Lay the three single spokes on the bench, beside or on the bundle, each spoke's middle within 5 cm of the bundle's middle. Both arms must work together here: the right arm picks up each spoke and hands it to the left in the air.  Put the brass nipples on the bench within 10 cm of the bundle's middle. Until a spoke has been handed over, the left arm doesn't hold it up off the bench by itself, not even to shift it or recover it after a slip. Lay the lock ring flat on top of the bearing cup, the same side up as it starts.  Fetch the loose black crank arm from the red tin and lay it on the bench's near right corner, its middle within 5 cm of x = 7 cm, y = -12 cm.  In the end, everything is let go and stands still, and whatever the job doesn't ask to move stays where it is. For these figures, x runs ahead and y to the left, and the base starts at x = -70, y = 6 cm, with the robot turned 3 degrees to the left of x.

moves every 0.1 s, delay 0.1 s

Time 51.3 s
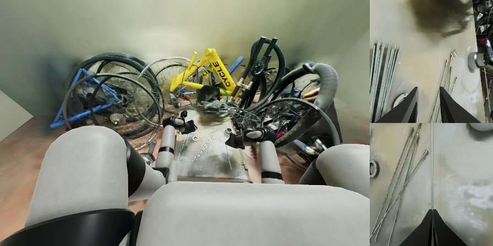C547 R560654353460581544589546495001e569608256 L518650379562563546575435488023e478600278

R473495509501500509499 L510499492499497495500
R468495511501500511499e492498509 L512496491499497493500
R464495512501500513499e492498510 L515496490498497492500
R476497509500500508499 L511500492498497495500
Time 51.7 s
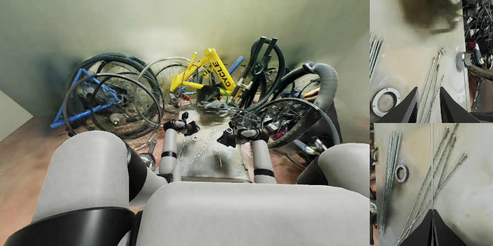C547 R548652356448573544580560496001e564608259 L522648376566558547569428491023e482603274

R481497508500500507499 L509499494499497496500
R480496508501500507499 L508498495499498496500
R480496508501500507499 L509498495499498496500
R482496507501500506499 L507499496499498497500
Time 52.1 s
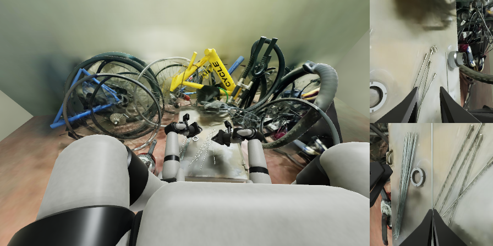C547 R540652359442568544575566496001e562607261 L525647373568555549565424495023e485604271

R486496506501500505499 L506499496
R488496505501500504499e504498503 L505500496499499498500
R490497505500500504499e506498503 L505500497
R494500503 L505500497499499498500
